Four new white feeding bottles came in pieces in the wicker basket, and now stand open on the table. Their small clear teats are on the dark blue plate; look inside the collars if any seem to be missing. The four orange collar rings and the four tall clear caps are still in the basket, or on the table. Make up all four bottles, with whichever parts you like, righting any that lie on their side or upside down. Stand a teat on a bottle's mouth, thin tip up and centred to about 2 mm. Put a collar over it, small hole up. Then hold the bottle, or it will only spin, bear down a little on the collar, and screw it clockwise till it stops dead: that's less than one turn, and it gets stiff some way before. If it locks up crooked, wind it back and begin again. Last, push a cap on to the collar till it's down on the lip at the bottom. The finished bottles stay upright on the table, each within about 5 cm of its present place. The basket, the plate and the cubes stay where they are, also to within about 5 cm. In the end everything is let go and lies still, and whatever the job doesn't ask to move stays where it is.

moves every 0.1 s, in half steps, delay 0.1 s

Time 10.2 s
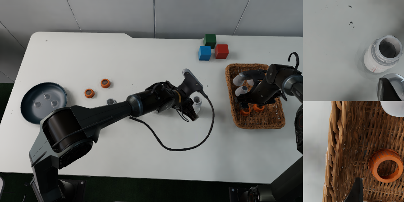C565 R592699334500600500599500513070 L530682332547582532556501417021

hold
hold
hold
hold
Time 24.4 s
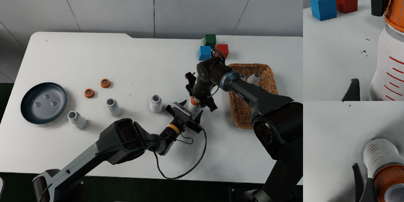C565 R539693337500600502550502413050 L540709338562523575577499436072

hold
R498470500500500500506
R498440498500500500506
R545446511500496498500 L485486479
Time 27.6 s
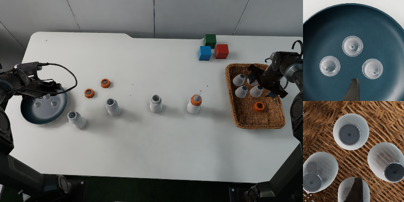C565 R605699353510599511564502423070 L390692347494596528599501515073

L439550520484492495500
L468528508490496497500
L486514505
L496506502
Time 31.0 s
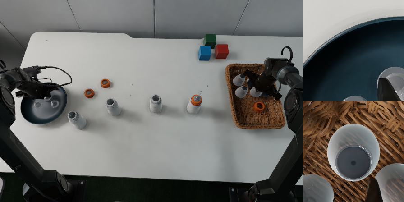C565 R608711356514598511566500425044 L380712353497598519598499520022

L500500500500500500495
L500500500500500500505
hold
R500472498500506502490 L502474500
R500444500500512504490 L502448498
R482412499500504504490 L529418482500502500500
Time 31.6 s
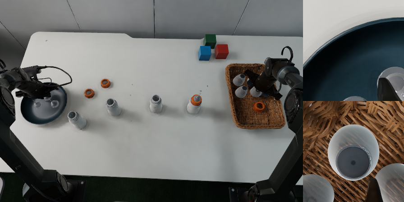C565 R608709356514598512565500424044 L380711354497598520598499520022

R462390501498492504490 L556400466500504502500
R417404493498464504490 L586408440498508500500
R375424488496440502490 L603426421496508500500
R348444476494422502490 L608442407494510498500
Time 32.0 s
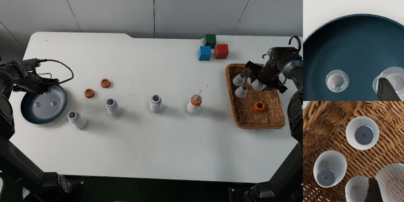C565 R601694356512598513571501430044 L389695350496597523599500516022

R341456466492416503490 L610452399492508499500
R346458450492414503490 L603462389492510499500
R350458442494414502490 L596470381490510501500
R355458429496412500490 L582482380490508501500
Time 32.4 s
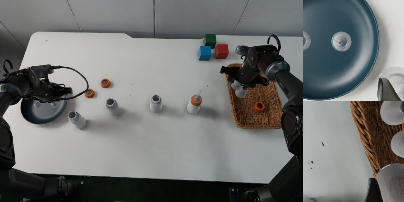C565 R573685350504599515597500476044 L410685333499598522600499508022

R359460423498410500490 L568490383490508501500
R372462416498414500490 L546498403492506501500
R386466415498418502490 L531502422494504502500
R415474427498436502490 L513504451
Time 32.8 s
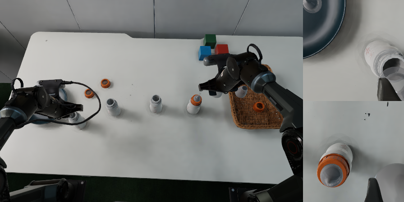C565 R553679339497599516598499519044 L420683320500598520600499503022

R438480442498452502490 L502504472
R466488464498472502490 L497504482
R483494481496486502490 L497504484
R491496491496494500490 L497504484494498502500
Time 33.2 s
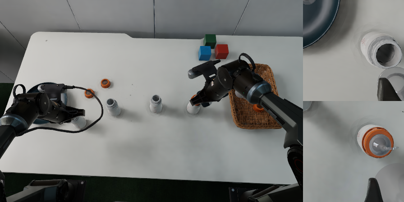C565 R544676331493599515590500543044 L421682317500598520600500502022

R493498492 L495504484494498500500
R494496494 L495504486
R494496494 L497504492
R496496496 L498502496
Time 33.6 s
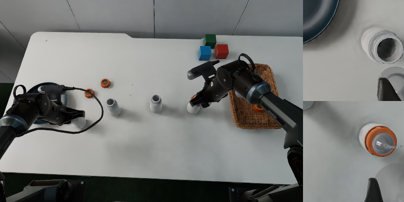C565 R544676330493599514590500545044 L421683315500598518600500503021

R496498500
R496498502
hold
hold
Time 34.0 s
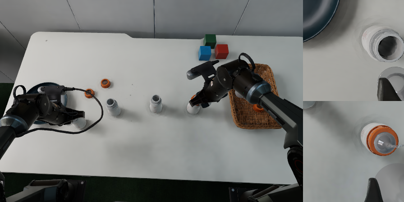C565 R543676330493599514589500545044 L421683315499598518600500503021

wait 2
R485504521 L500504526
R473504542 L499508550
R471526546502496500490 L500518556
R477546540 L499524550
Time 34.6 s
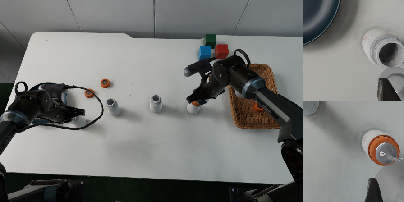C565 R541677334493599513589501546044 L421684318499599516600500503021

R488556525 L500518534
R493556520 L501508522
R499534514 L501500518
R501520508 L501498516
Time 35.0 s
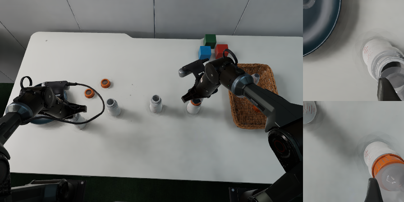C565 R538685337493599512588501547044 L420687321499599516600500503021

R502508506 L501498516
R504504504 L501500516
R504512504 L501500512
R504520504 L501500508
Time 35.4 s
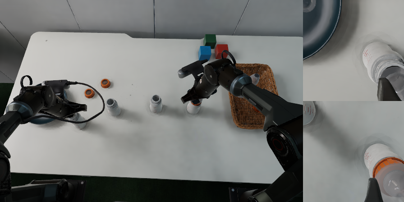C565 R538686337493599513588501547044 L420687322499599517600500503021

R504524502
R504528502
R504530500
R504534498
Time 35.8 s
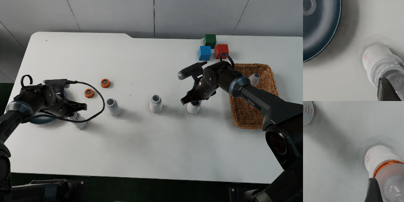C565 R538689337492599513588501547044 L420687323499598517600500503021

R507536491496500498490
R511544483492500497490
R513548477490500495490
R514550475488500495490
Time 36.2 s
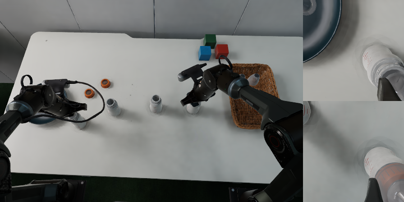C565 R538692338492599515588500547044 L420687323499598517600500503021

R514548475488500495490
R512546475488500495490
R512546473488500495490
R512546473488500495490
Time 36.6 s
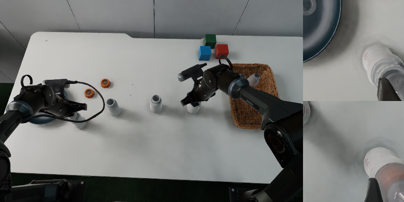C565 R538692338492599515588500548044 L420687323499598518600500503021

R510546473488500495490
R510546475488500495490
R512546475488500495490
R512546475488500495490
R503516486494500496490 L500504498
R496488498500500500490 L502506498
R498492498498500500519 L502506498
R500496496498500498519 L502506496
R500496498498500500513 L502506494
L501504492
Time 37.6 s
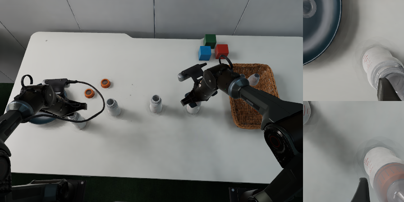C565 R538691338492599514588500548061 L420687324499598518600500503021

L501504492
L501504492
L499504492
L500504494
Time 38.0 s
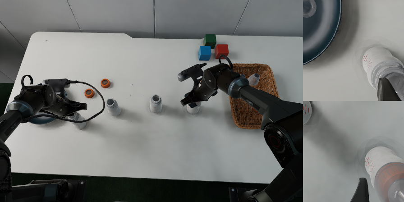C565 R538691338492599514588501548062 L420687324499598518600500503021

R502474498500504500508 L500502496498500500528
R502448496500506500508 L500500498500500500528
R516418503504510504500 L500500498500500500517
R531400510509514507500
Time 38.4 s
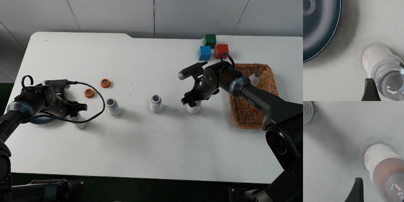C565 R538687338492599513588501547069 L420688323499598518600500503047

R569424538515520509500 L498470500500500500510
R601456565519526511500 L496440498500498502510
R623484576521528509500 L469444522504468504505
R630492580524528506500 L445464542506438506500
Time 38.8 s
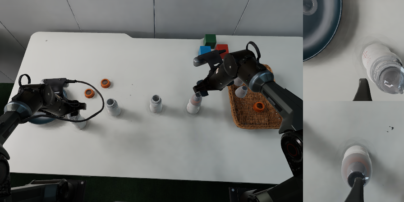C565 R550676343490597520593503536069 L420684323499598517600500505058

R633500575524526504500 L424498561510416505500
R637508569520526503500 L414524566510406505500
R636526563516524499500 L410544566512404505500
R636538559514524499500 L410554568516402505500
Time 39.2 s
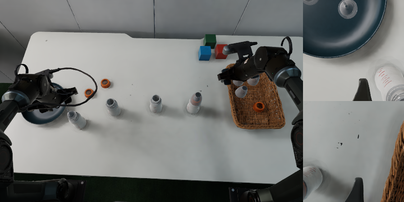C565 R573677354491595531598502521069 L409684331488598517589503546058

R630554553510522497500 L414562562516408505512
R628566550506522498500 L420566557516414503512
R611574541502520498500 L437556544514432503506
R598578532500516498500 L450544533512448501500
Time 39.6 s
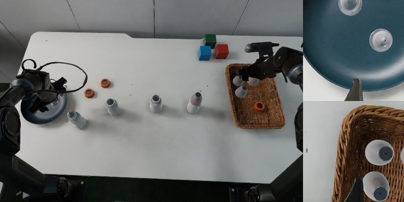C565 R594687362496594534600501508069 L397696339477596514555501583069

R574564523500512500500 L469522522508470501500
R553550517500508500500 L481506515506484502500
R531524512 L491498511504492502500
R515508511 L493496509
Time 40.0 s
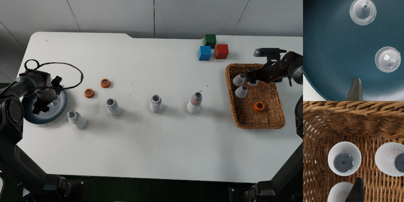C565 R605698364498595531600502501069 L393701341474596512540499591069

R509498509506502498500 L493496509
R507496510506502498500 L493496509
R507496510 L494496506
R505498508 L496498504
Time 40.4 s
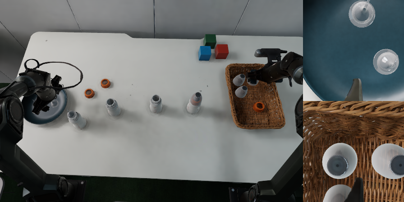C565 R606699364498595532600502501069 L392701342473595513539498592069

R504498506
R502498504
hold
hold
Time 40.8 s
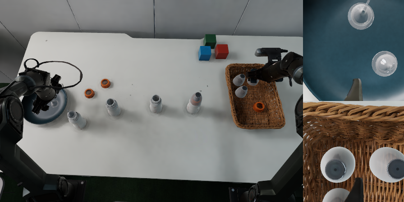C565 R607699365499594534600501501069 L392700343473595513539498592069

hold
R499518508500500500483 L496514500500500502485
R497534516502500500483 L494528502502500502484
R495548522504498498491 L490544507502500504475
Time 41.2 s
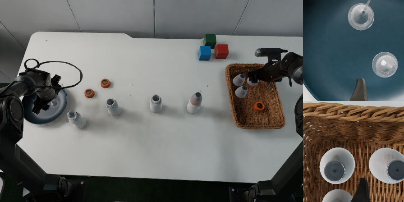C565 R607700366499594534600501500057 L391701343473595514539498592059

R496552526504496498500 L488554505502502504483
R498544524 L488552501500500502492
R493534520 L488548499
R493518515 L494530496
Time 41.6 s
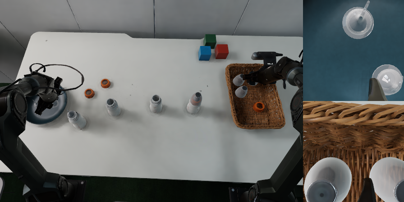C565 R608709368500594535600500500052 L389709345471594516539497592038

R493506511 L498516496
R494500506 L502504496
R494498506 L502502496
R494498504 L502502496
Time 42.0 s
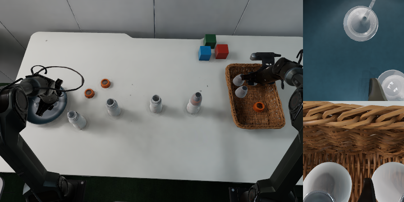C565 R607710369500594535600500500052 L388712345471594515539497592038

R494500504 L502502496
R494500504 L502502496
R496500502 L502502496
L502502496
L502502496
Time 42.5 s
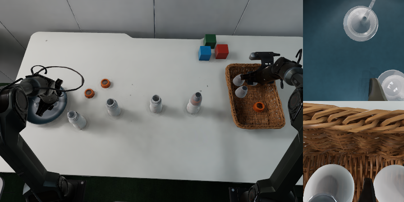C565 R607710370499594535600500501052 L388712345471594515539497592038

hold
hold
hold
hold
R500500500500500498478 L500500500500502500478
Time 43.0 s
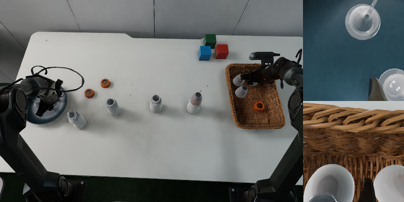C565 R607710370499594535600500501052 L389712344471595515539497592038

R500500500500500498478 L500500500500502500478
R500500500500500500488 L500500500500502500489
R502500498500500500488 L500498500500500500495
R502500498500500500488 L500498500500500500495
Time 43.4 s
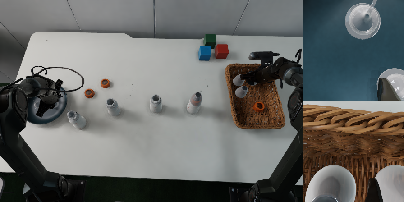C565 R606710370499593536600500502043 L389712344471595515539497592021

L498498500500500500495
L498498500500500500505
L500498500
R500472498498502500490 L502472500
R500442496498504502490 L504444500
R480412497498500502490 L542418495500526500500
R462392501498494502490 L581404489500548500500
R412418502494482502490 L617416486498574500500
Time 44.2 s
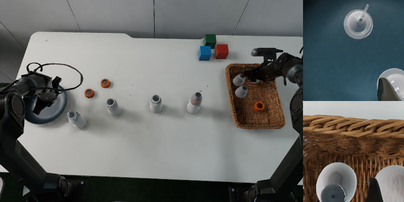C565 R605702370499594535600501501043 L391703344472594518545496589021

R368450503490474503490 L635434479496586500500
R340478505488468503490 L637452475496590502500
R332488505488466503490 L637460475496592502500
R336490509490466501490 L632468471496592502500
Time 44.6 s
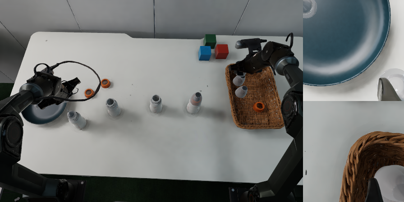C565 R584693372493595532599503515043 L412692342482594528581498559021

R338494511490468499490 L630470469496592502500
R340498509492468499490 L628472461498592502500
R340498507494470498490 L625474456500592502500
R342500499494470498490 L615476452504588502500
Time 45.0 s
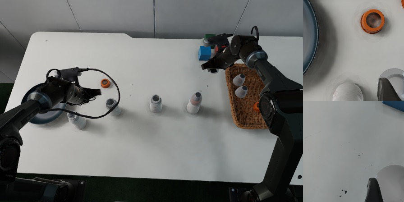C565 R556692375486595527594504534043 L433687337497595532600499510021

R341502491496470496490 L607478451504582502500
R343506484496472496490 L581482459504564502500
R342510480498472496490 L562484468504548502500
R344516478500474498490 L535490480502526500500
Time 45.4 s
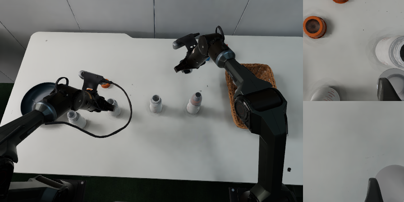C565 R529693375482596524586503550043 L449683330510594533594501466021

R344522478500476498490 L517496489500512498500
R348530476502476498490 L510498493
R350538474502478498490 L506498496
R362544471504480500490 L506498498
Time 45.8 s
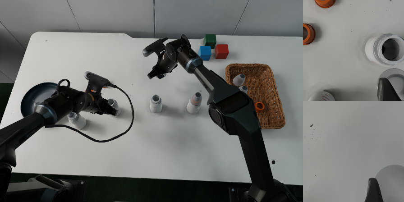C565 R502697372479595523578502563043 L451683329513594532591501459021

R373548466504482500490 L506498498
R408542468502486500490 L504498498
R436532472502490498490 L504498498
R471516484
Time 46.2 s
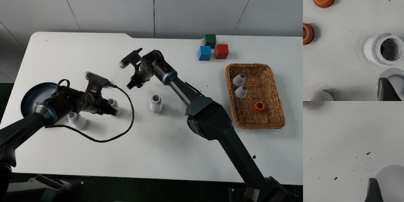C565 R481705367475594523570501571043 L452683328514594532591501459021

R492504495
hold
R506496500
R506498498
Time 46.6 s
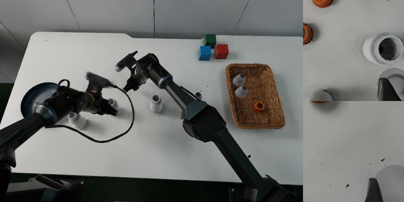C565 R478707366475594523569501572043 L452683328514594532591501459021

R506500498
R504500498
hold
hold
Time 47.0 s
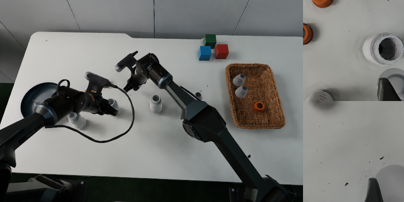C565 R478707366476594523569500572043 L452683328514594532591501459021

hold
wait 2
R500514502 L512504525
R500532506 L523508549
R500542506 L528518552
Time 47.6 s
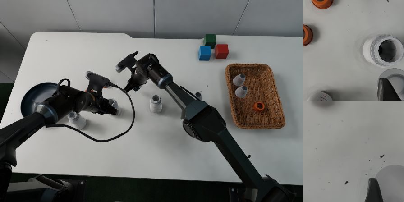C565 R479708365476595522569500572043 L453683330514594532591501459021

R501544508 L523528545
R501532508 L512522527
R501514510 L507512520
R501502510 L503504514
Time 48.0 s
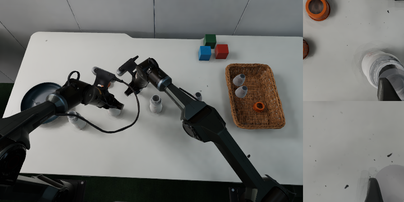C565 R479714365477595522569500572043 L456686335514594530591500458021

R501502510 L503502512
R501502510 L503502512
R501500510 L503502512
R501500508 L503500508
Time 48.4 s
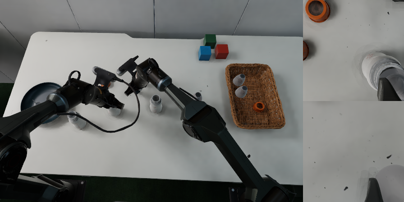C565 R479714365477595522570500572043 L456686336514594531591500458021

R500500504 L500500506
R498502502
hold
hold
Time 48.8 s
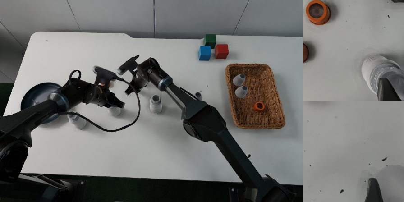C565 R479714366476594523570500571043 L456686336514594532591500459021

hold
L496504500
L494506500
L494506500
L496506498
R500500498500500500521 L496506496
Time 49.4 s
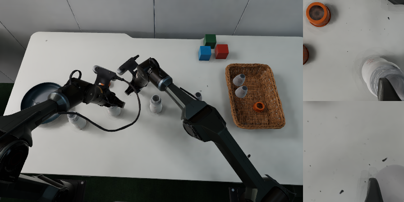C565 R479714366476594523570500572043 L457686337514594532591500459021

R502500498500500500521 L494506496
R500500498500500500514 L494506496
R498494502 L496504496
R498492504 L496504494
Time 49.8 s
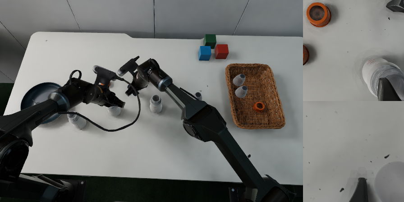C565 R479715365477595522570500572063 L457687337514594532591500459021

R498492502 L496504494
R498494502 L498504496498500502528
L498502498500500500529
L500500498500500500517
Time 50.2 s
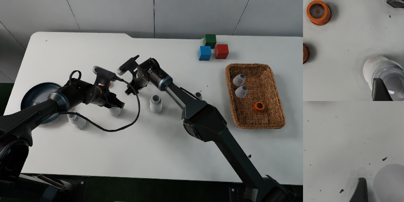C565 R479714366476594524570500572063 L456687337514594532591500459039

hold
hold
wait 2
R504472498
R506444496498502500500
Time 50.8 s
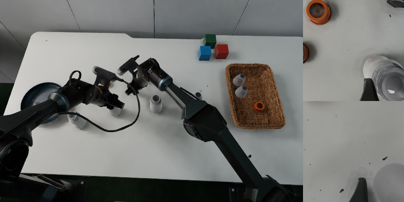C565 R479714366476594523570500572063 L456687337514594532591500459049

R498412476498500502511 L500472496500500500510
R493390458498496504511 L499446492500500500510
R484396433499492508505 L458436479494480500505
R472412414499488514500 L420434469490462499500
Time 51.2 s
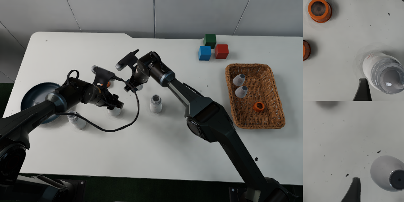C565 R479700363475594523569501572073 L455684335513594531591500459058

R465432400501486518500 L384458470480440499500
R463444394505486522500 L368480475472426498500
R450454387510486527500 L387514520468428500500
R438462382512486533500 L410534562468436500500
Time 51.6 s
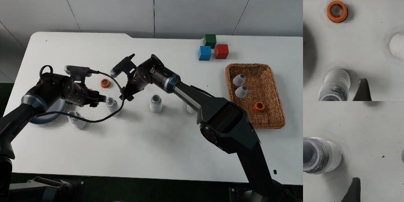C565 R475688346465591522563506577073 L437678332504597523600498490058

R416474379519488545500 L444562596472456500511
R402484380526490552500 L465582607476470500511
R394488389536498558500 L478590598480482501506
R395488401542506561500 L484590585482486501500
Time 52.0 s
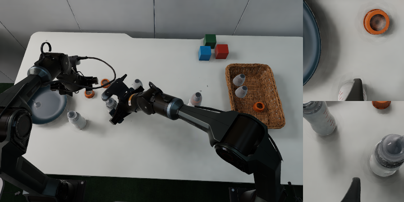C565 R462684326443577528556511582073 L427689347500600509599499515068

R385506433550516559500 L488572559486490501500
R379526466554524553500 L491554541490492501500
R393562491547524539500 L493528520494494500500
R408580502538522530500 L495510510
